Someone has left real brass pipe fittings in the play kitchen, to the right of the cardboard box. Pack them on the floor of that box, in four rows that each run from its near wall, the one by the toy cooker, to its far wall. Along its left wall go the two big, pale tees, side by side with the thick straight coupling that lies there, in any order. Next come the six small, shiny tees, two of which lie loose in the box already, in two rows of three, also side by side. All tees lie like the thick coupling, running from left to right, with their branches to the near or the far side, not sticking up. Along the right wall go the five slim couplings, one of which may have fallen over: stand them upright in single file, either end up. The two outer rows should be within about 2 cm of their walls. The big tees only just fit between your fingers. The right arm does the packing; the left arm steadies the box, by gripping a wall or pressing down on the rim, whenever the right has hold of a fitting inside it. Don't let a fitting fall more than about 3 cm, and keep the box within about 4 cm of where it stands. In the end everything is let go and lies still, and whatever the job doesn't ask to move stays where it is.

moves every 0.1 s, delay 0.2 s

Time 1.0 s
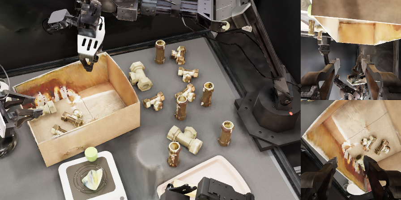C551 R459711453482598500497500400045 L427710418577541548446503584041

R572512502503477493500 L471502561492505519500
R566525503502478493500 L474499561492504518500
R552544502501477492500 L480506556493503516500
R541555502501477492500 L485512551495503514500
R526561502501482493500 L495516536498502508500
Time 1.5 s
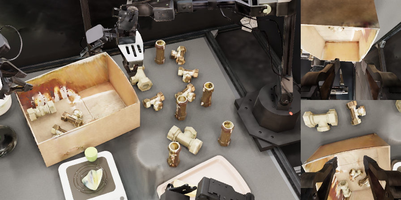C551 R487719453493600500535502406045 L415714443564569534451502587041

R516560502500486494500 L501516526501500504500
R509553503500493496500 L502508516
R507545503500498498500 L502499510503499500500
R505527503 L503493507503500499500
R503514503 L503492506503500499500
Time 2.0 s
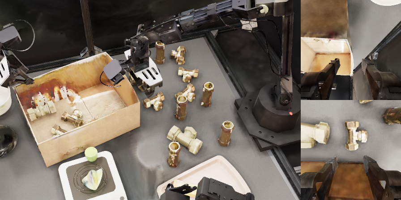C551 R494743452499600500554501416045 L413723452558576530452502587041

R503506503 L503492506503500499500
R503505503 L503492505503500499500
R503504503 L503493504503500499500
R503504503 L502494502
R503504502 L501495501
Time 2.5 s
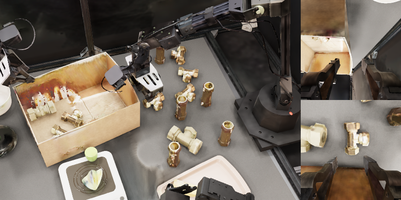C551 R494745453499600500554501416045 L413722453559575531451501587041

R502503501 L500497500
L500498500
L500498500
hold
hold
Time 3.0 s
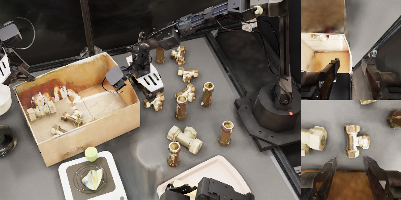C551 R495745453500600500553500415045 L414721453559574532452500587041

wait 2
R500510500 L500509500
R501521501499500499500 L501517500
R502528501 L501516499
R502529501 L500513497
R500518500 L500518497
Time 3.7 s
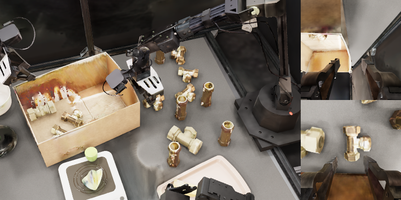C551 R495753454501600500553499415045 L414722454559573534451498587041

R500509499 L500526496
L499526496
L499523496497500500500
L499517496
L498513496
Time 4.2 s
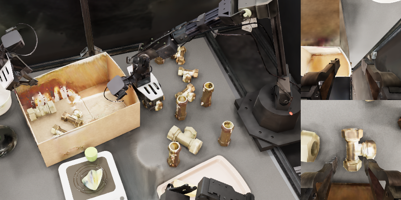C551 R495756454501600500553499415045 L414728454559573534452498588041

R500500499500500500460 L498510496497499501460
R500500499500500500460 L498509496497499501460
R500500500500500500469 L498509496497500501474
R500500500500500500470 L497508497498500501493
R500500500500500500470 L496508497
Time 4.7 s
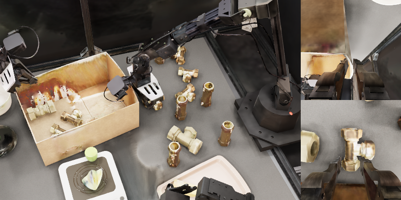C551 R495756454501600500553499415030 L415729454560573534452499588006

R500500500500500500470 L497508497
L497508497
R500499500 L497508497
R500498500 L496508498
R500491500 L497508497
R500484500 L497508497
R498473500 L497508497
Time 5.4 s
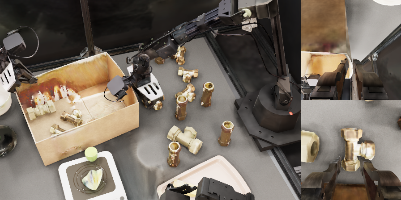C551 R496756454502600499553499415030 L415729454560573534452499587005

R495464500 L497508497
R493466501501500504490 L497508497
R494471501501500503490 L497508497
R493480501501500503490 L497507497
R493486500 L497508497
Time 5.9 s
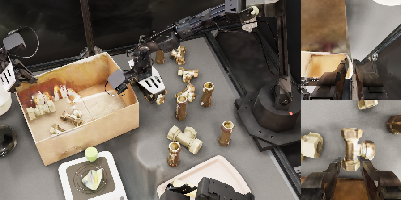C551 R497748454503600499553498415030 L415729454560573534451499587005

R493489500500500503490 L497507497
R493490500500499503490 L497507497
R493490500500500503490 L497507497
R493490500501500503490 L497507497
R495492499 L497508497
R497495499 L497507497
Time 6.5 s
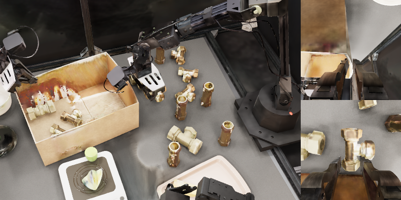C551 R496745454502600500553498415030 L415729454560573534451499587005

R498498499 L497507497
L497507497
L497507497
L497507497
L497508497
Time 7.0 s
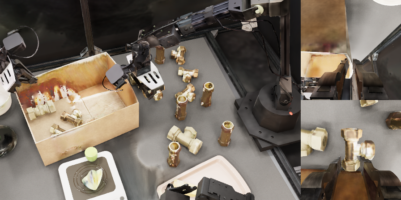C551 R495744454501600500553499415030 L415729454560573534451499587005

L497508497
R500489500 L497507497
R500477500 L497507497
R499458500 L497507497
R497445500500501500490 L497507497
R487444498 L497507497
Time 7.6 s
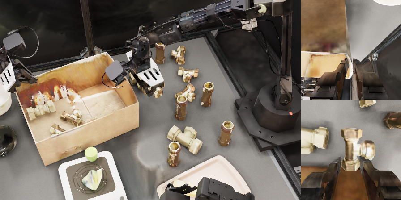C551 R495735454501600500553500415030 L415729454560573534451499587005

R479450497500502500490 L497507497
R465466494 L497507497
R454481492499502499490 L497507497
R442498490 L497507497
R434508489500502498490 L497507497
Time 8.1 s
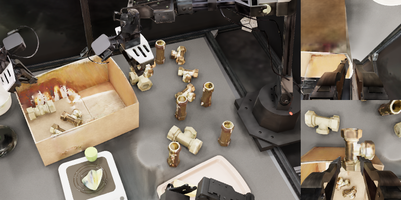C551 R484716452499600500551501414030 L415729454560573534451499587005

R436521489 L497508497
R442528490 L497507497
R456540493500501499490 L497507497
R467549495 L497508497
R480558496499502500490 L497507497
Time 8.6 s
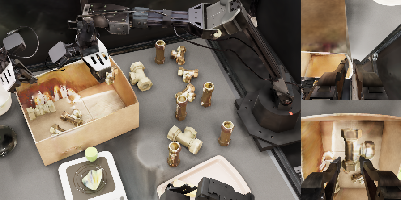C551 R458724447501600500549500413030 L415729454560573534451499587005

R488564498 L497507497
R495559498 L497507497
R500553499 L497508497
R502540500 L497507497
R503530500 L497508497
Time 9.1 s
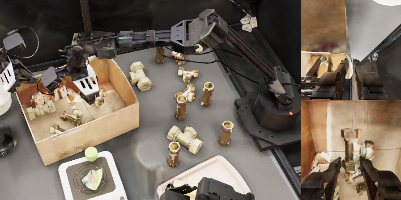C551 R452748446499600500547500412030 L415729454560573534451499587005

R503521501 L497507497
R503518501 L497507497
R503513501 L497507497
R504509500 L497507497
R504507501 L497507497
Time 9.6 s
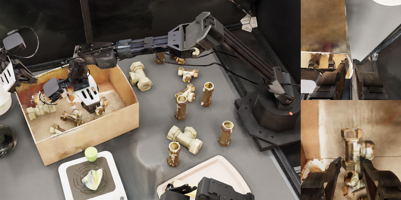C551 R452753446499600500547500412030 L415729454560573534451499587005

R504507501 L497507497
R503506501 L497508497
R503506502 L497507497
R503505501 L497507497
R502503502 L497507497
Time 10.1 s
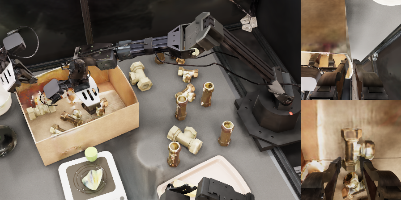C551 R452755446500600500547500412030 L415729454560573534451499587005

R501502501 L497508497
R501502501 L497508497
L497507497
L497507497
L497507497
L497507498
L497507498
R500500501500500500514 L497507498
R500500501500500500514 L497506498
R500500501500500500513 L497506498
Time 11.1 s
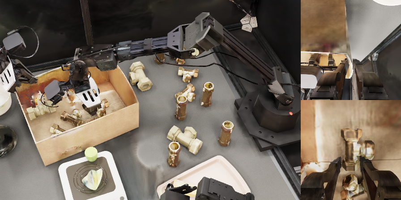C551 R453755446500600500547499412036 L415729454560573534451499587005

L497506498
L497507498
L497507498
L497507498
R500490499 L497506498
R500480499 L497506498
R493473497499493501500 L497506498
R484467495496486504500 L497507498
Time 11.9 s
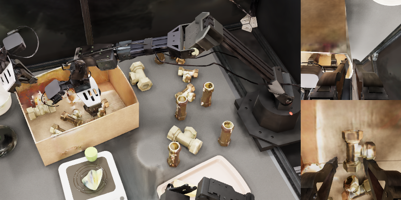C551 R454755446502600499547499412044 L415729454560573534451499587005

R479473493493475507500 L497507498
R478484492491468509500 L497507498
R478491493491467510500 L497506498
R477494494492469511500 L497506498
R484495497495481508500 L497506498
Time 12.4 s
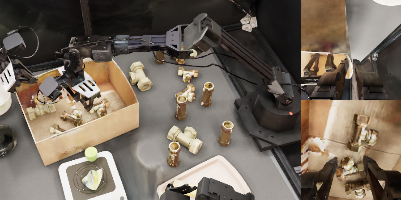C551 R446747443495599488580497440044 L415729454560573534451499587005

R491495499497492504500 L497507498
R496495499 L497507498
R497495499 L497507498
R498495500 L497506498
R498496500 L497506498
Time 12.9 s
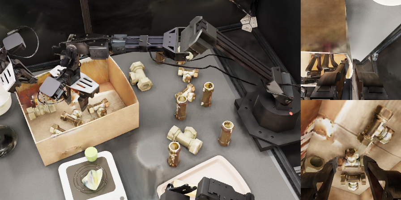C551 R443747442493598484587498450044 L415729454560573534451499587005

R498496501 L497506498
R499498501 L497507498
L497507498
L497506498
L497506498
